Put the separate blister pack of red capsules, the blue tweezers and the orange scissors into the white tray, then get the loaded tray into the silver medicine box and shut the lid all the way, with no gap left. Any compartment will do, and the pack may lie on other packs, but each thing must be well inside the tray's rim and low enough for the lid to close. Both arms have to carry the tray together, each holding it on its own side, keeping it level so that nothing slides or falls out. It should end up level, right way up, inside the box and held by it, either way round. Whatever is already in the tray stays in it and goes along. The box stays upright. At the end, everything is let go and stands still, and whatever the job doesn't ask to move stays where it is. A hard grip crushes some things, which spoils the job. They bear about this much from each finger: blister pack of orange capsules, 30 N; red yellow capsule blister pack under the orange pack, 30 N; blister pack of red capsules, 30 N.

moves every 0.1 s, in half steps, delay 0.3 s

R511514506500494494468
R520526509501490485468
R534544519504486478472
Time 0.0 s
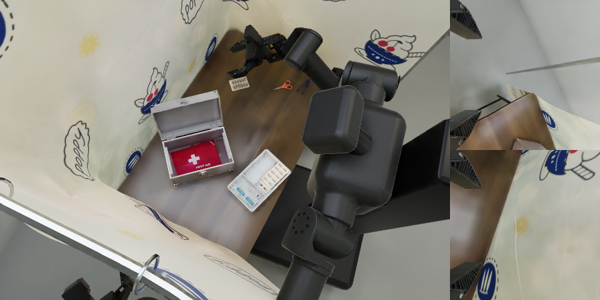C571 R502771435420559510514502599108e615759391 L417737233464583542579503561109e518698199

R538556518503480474486
R543564522504480472500
R543564522504480472500
R528544510502488482500
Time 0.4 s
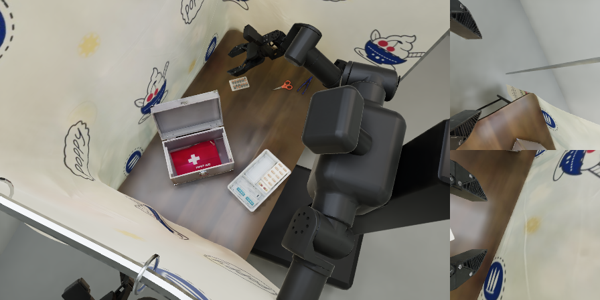C571 R506777437426567504506500600077e618755398 L417737233464583542579503561109e518698199

R527546512502488482500
R532558512502484477500
R531550515502488482500
R527550512502488482500
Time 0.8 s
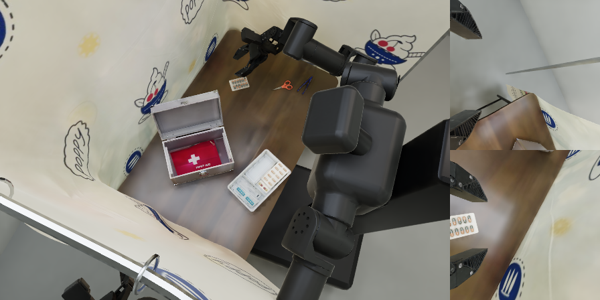C571 R513787441437578498494498600076e623748408 L417737233464583542579503561109e518698199

R529556513501486479500
R529554515502486482500
R523542513503490486500
R518536509502492488500
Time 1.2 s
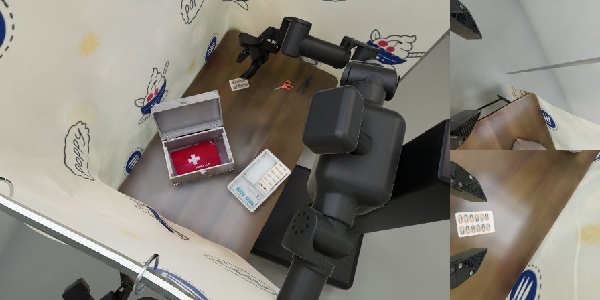C571 R519797443449586493484498599076e624742414 L417737233464583542579503561109e518698199

R512528507502494490500
R510522508501494492500
R507518505500496494500
R507514505501496496500
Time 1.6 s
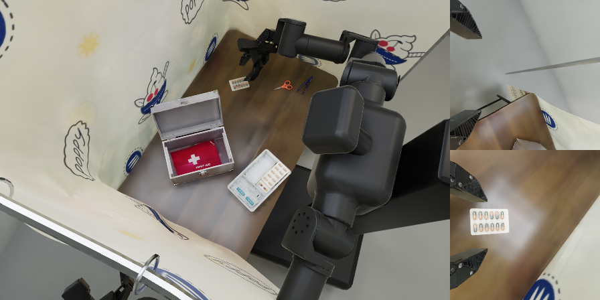C571 R523805445458590491477499597076e624739418 L417737233464583542579503561109e518698199

R507514505501496496500
R509514505
R508514503499498496500
R505510504
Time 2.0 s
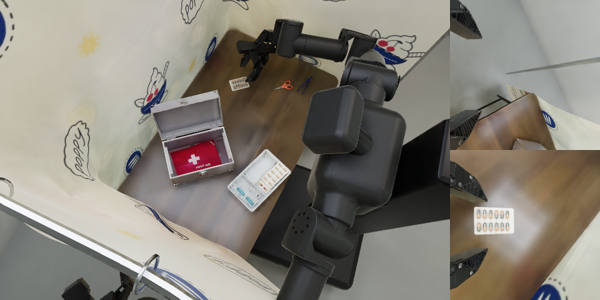C571 R524809446461592490474499597076e623738419 L417737233464583542579503561109e518698199

R501506503
hold
hold
hold
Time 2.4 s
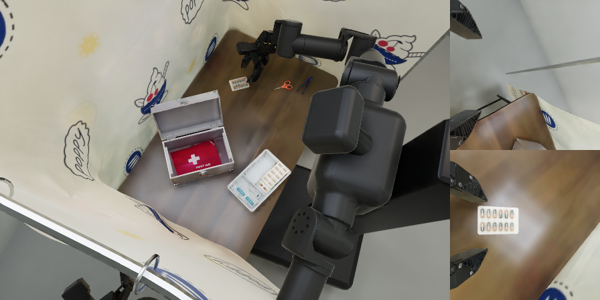C571 R526811447463592489473500596076e622737420 L417737233464583542579503561109e518698199

hold
R496502499
R493506495
R490508492
R490508488
R489508490
R489508490
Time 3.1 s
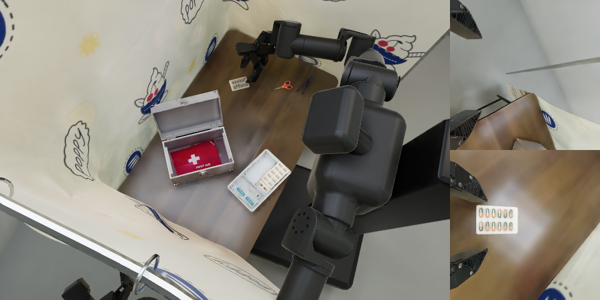C571 R525812446464593490473500596076e622738419 L417737233464583542579503561109e518698199

R491508490
R491508490
R489510490
R489510490
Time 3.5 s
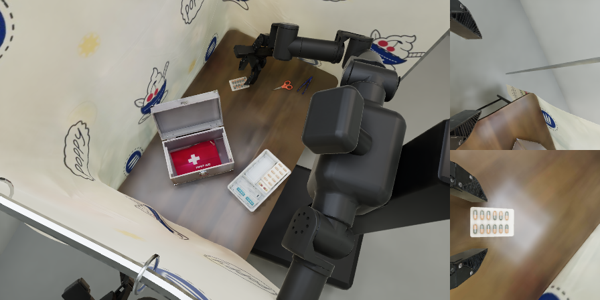C571 R523813445464593490472500596076e620739419 L417737233464583542579503561109e518698199

R489510490
R490508492
R491510490
R491510490
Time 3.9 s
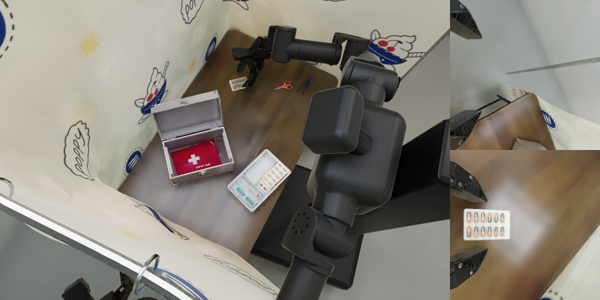C571 R521815443464593490472500596076e618740418 L417737233464583542579503561109e518698199

R491510490
R494512493
R497514497
R497516497
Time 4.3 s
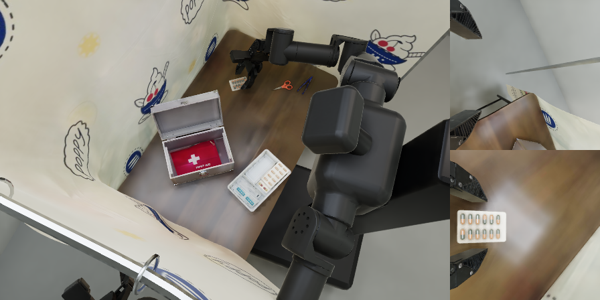C571 R519817441464593490472500596076e617741417 L417737233464583542579503561109e518698199

R497510497
R499508497
R498508499
R499510497
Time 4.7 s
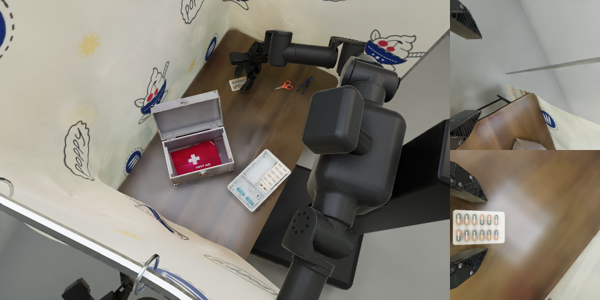C571 R518819441464593490473500596076e616742417 L417737233464583542579503561109e518698199

R499510497
R499512497
R499512497
R501512498
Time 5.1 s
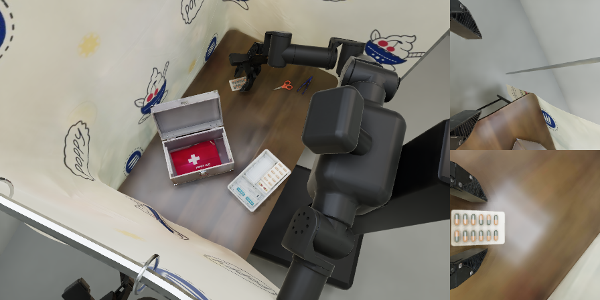C571 R518821441464593490473500596076e615743416 L417737233464583542579503561109e518698199

R500500500
R500500500500500500500
hold
hold
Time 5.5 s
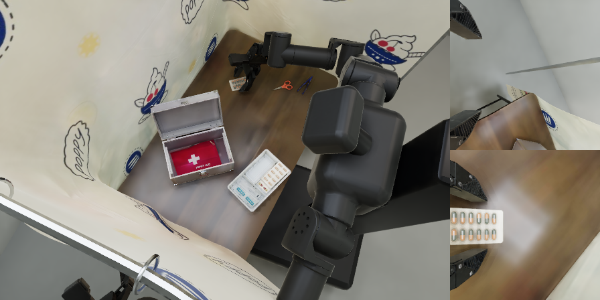C571 R517821441463592490472499596077e615743416 L417737233464583542579503561109e518698199

R502496501
R502492501
R502492501500500500494
R502496501500500500494
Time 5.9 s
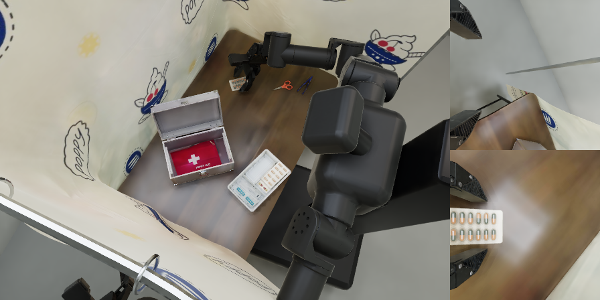C571 R517821441463592490472500596077e615743416 L417737233464583542579503561109e518698199

R502498501500500500487
R502500501500500500487
R502500501500500500487
R500500500500500500487
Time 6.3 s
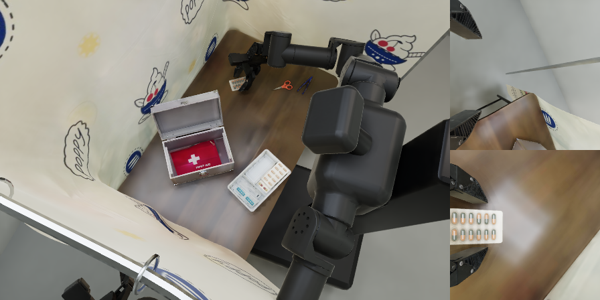C571 R517820441463592490472499596071e615743416 L417737233464583542579503561109e518698199

R500500500500500500487
R502502501500500500489
R502502501500500500490
R502502501500500500494
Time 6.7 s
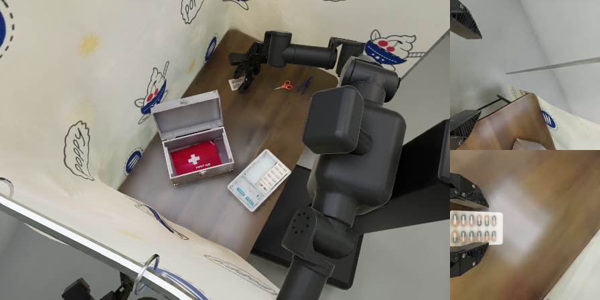C571 R517820441463592490472499596058e615743416 L417737233464583542579503561109e518698199

R502502501500502500494
R502480501500502500494
R500458500500500500504
R496426501
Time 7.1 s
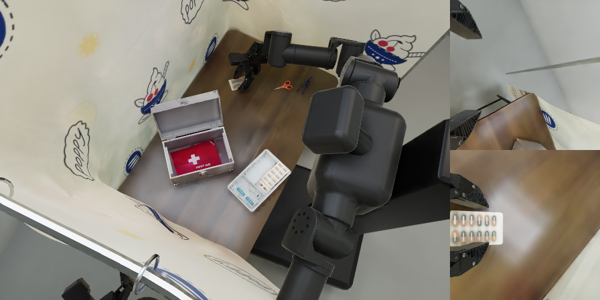C571 R517820441463592490472499596058e615742417 L417737233464583542579503561109e518698199

R495408502
R492436504
R492474504
R499496497
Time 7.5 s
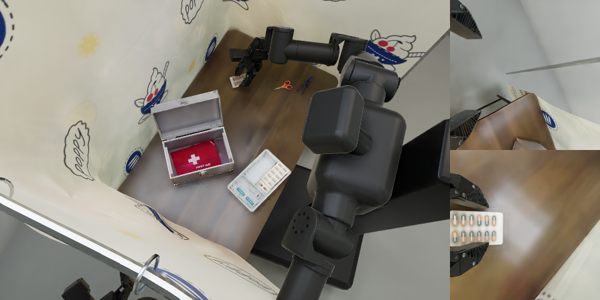C571 R518811441464593489473500596058e616740419 L417737233464583542579503561109e518698199

R499496497
R498496499
R498498499
hold
R508496477500490500500
R518492457500480500500
R528494440501474498500
R534494436501472498500
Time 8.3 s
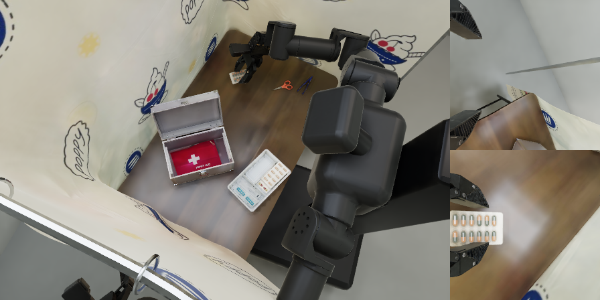C571 R518805441463592490471499596058e617738420 L417737233464583542579503561109e518698199

R529496443500474500500
R531496443500474500500
R533496438499472497500
R531496443499476497500
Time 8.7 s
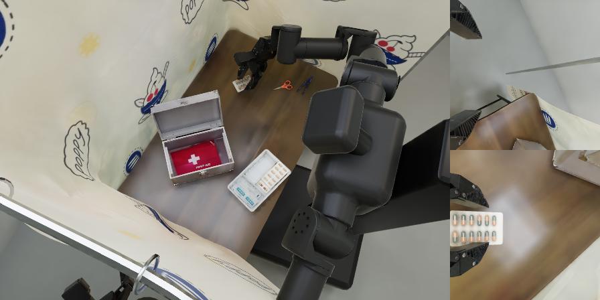C571 R522803429465592483455499589058e623734421 L417737233464583542579503561109e518698199

R529496445501476498500
R532494437500472500500
R529494445500474500500
R533496446501474498500
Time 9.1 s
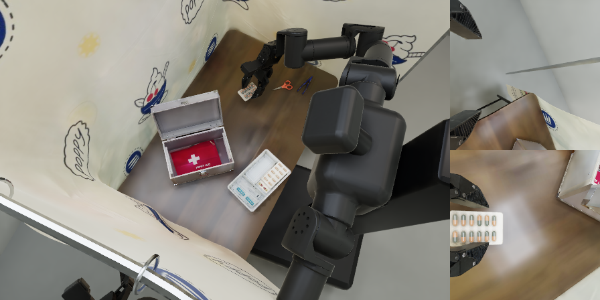C571 R528802418469592477439500580058e629730422 L417737233464583542579503561109e518698199

R533494440503472499500
R529494443501476498500
R530496441500474500500
R530496436500470500500
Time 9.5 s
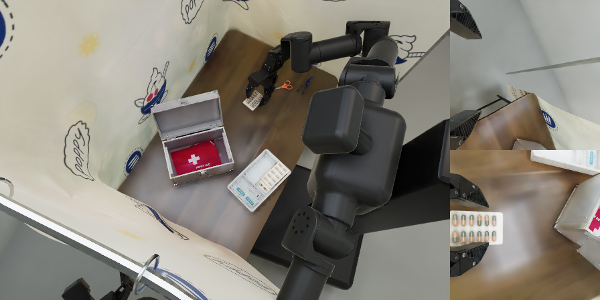C571 R533800406474592472425499567058e633726423 L417737233464583542579503561109e518698199

R529498443501474498500
R524498441501474498500
R523498432501470498500
R516496444500476500500
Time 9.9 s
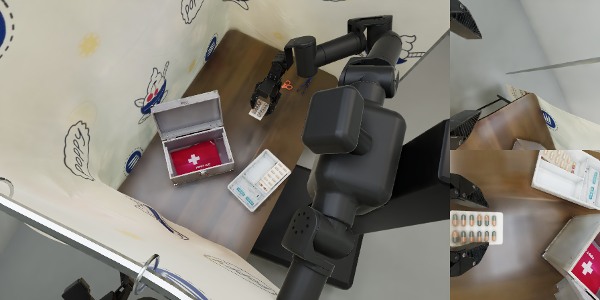C571 R538799394479592468414499551058e634722425 L417737233464583542579503561109e518698199

R511496442500474500500
R508498433500470500500
R502498441498474499500
R497498439497474501500
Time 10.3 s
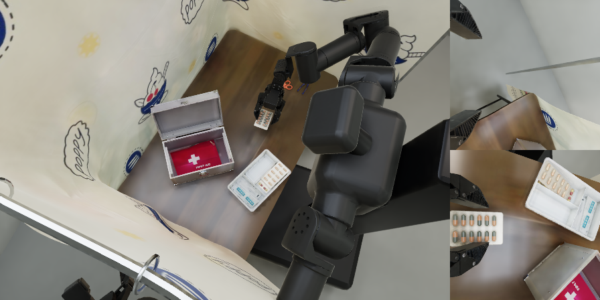C571 R543798383487593465406500535058e631720427 L417737233464583542579503561109e518698199

R491500433499470502500
R493502438499476502500
R486502439499476502500
R484504432500472500500
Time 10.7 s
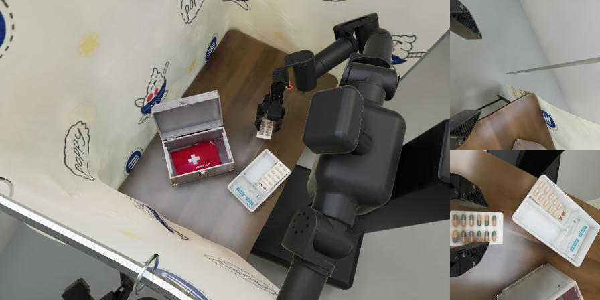C571 R544798371494593463401500516058e625725427 L417737233464583542579503561109e518698199

R480502437497476501500
R478504439497474501500
R475506435499472502500
R477504436499474502500
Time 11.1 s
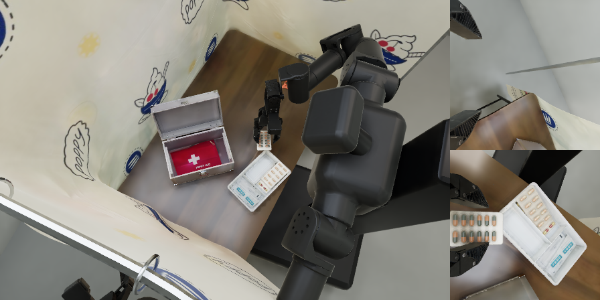C571 R542799359501593463400500498058e616734423 L417737233464583542579503561109e518698199

R478504437500474500500
R475506433500472500500
R478506439499474502500e426512481
R478506439499474502500e423504484
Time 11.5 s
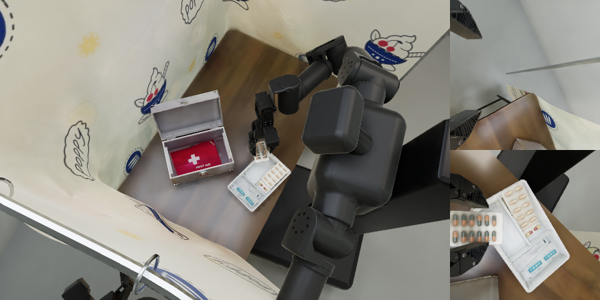C571 R538800347508593463402500480058e605742418 L417737233464583542579503561109e518698199

R475506435501470503500
R477504441502474501500
R477504441502474501500
R478506439499474502500e421492471
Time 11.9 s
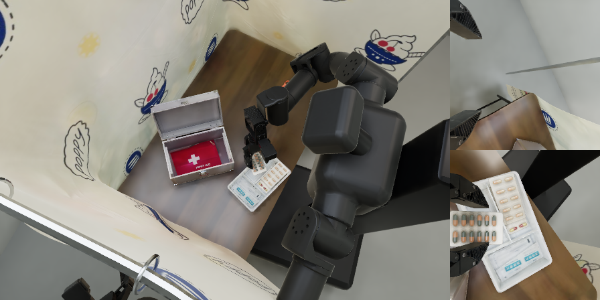C571 R534801335515593465408500462058e591745413 L417737233464583542579503561109e518698199

R479504441499476502500e423484476
R485504471502484501500
R488502474502488501500
R491504473502488501500
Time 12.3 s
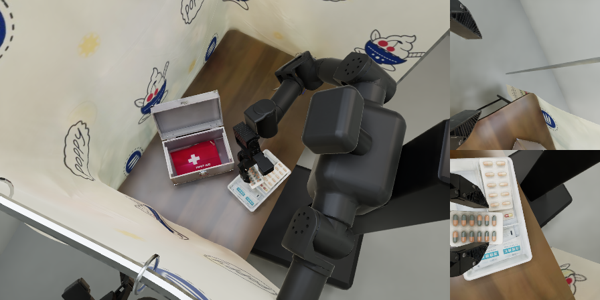C571 R530802322521592468416500446058e578747406 L417737233464583542579503561109e518698199

R490502469499486502500e456482486
R492502476500488500500e458478493
R490502486502492501500
R494502483502492501500
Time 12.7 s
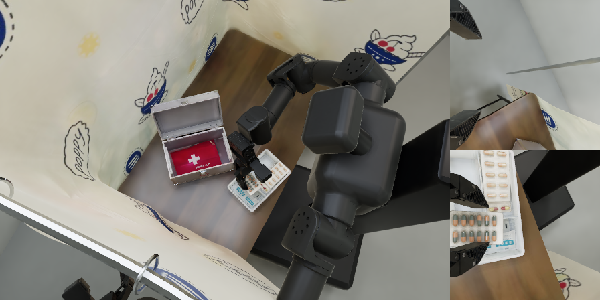C571 R528803316523593470421500438058e570745403 L417737233464583542579503561109e518698199

R495502483500492500500
R495502483500492500500e472482496
R495502485500494500500e471478498
R495502492
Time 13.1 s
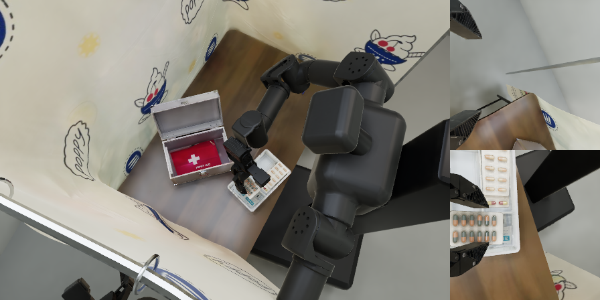C571 R526803313525593472425500434058e564742401 L417737233464583542579503561109e518698199

R497502497
hold
hold
hold
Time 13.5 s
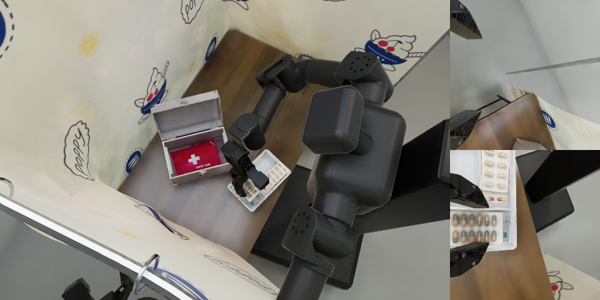C571 R525804311526593473427500432058e560740400 L417737233464583542579503561109e518698199

hold
R500524500
R499544504
R502538505
R504522501
R503512499
R503508499e493494502
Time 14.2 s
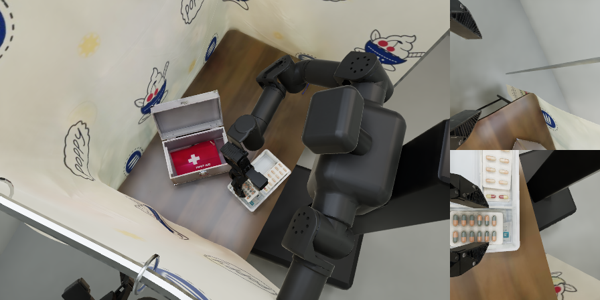C571 R525808311526593473427500432058e560741399 L417737233464583542579503561109e518698199

R503506499e493492502
R499502504502498501514
R499502502502498501506
hold
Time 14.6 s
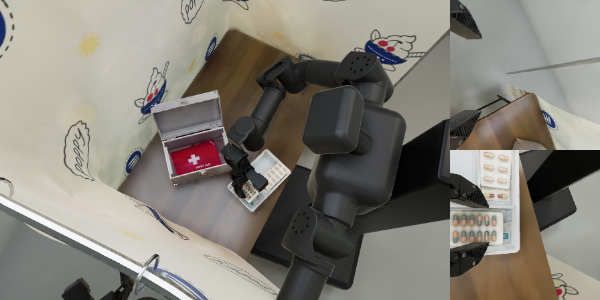C571 R525811311526593472427500431058e560741399 L417737233464583542579503561109e518698199

hold
hold
hold
R500484500
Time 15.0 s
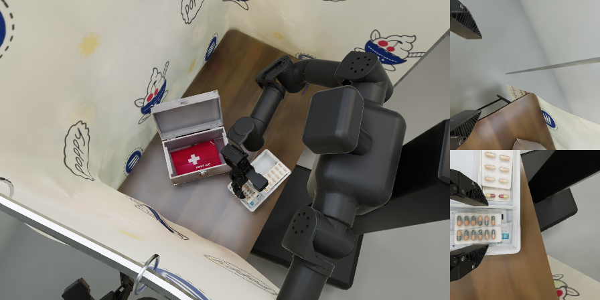C571 R525811311526593473428500431064e560740399 L417737233464583542579503561109e518698199

R500468500
R496456499
R495454502
R495472502
R496490501
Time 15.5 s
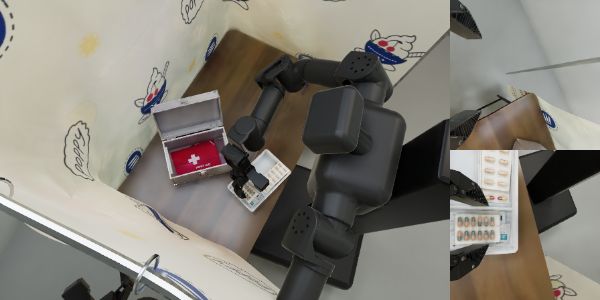C571 R526807311526593474428501430064e559739400 L417737233464583542579503561109e518698199

hold
hold
R509496529500508500494
R520496556500514500494
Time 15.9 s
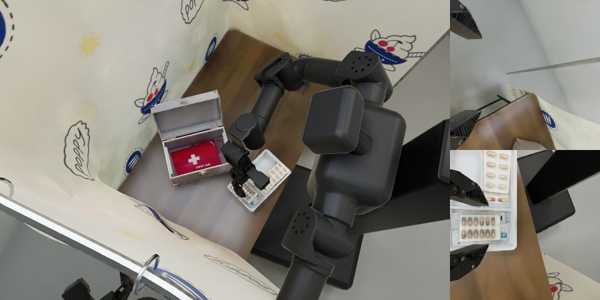C571 R525803311526593474428500430064e559738401 L417737233464583542579503561109e518698199

R526496569498516499492
R526496569498516499495
R528496570500516500500
R520498545500510500500
R520496545500510500500
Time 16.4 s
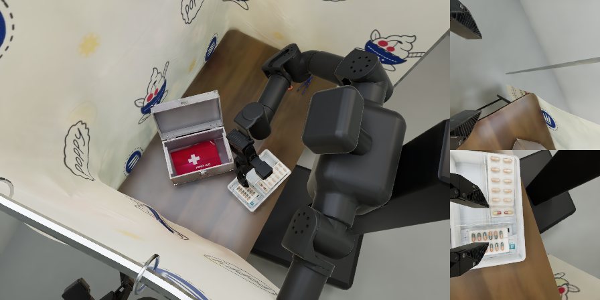C571 R529802322524593471422500437057e566737410 L417737233464583542579503561109e518698199

R524494558500514500500
R527496572500516500500
R519498547498510499500
R519498547500510500500
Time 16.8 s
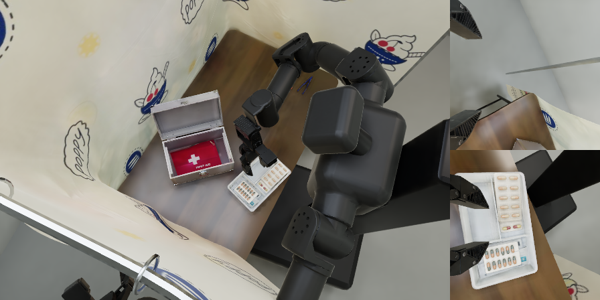C571 R533801333521593470417500444056e576734418 L417737233464583542579503561109e518698199

R524496558500514500500
R529496572501516498500
R518496549501510498500
R519496547500510500500
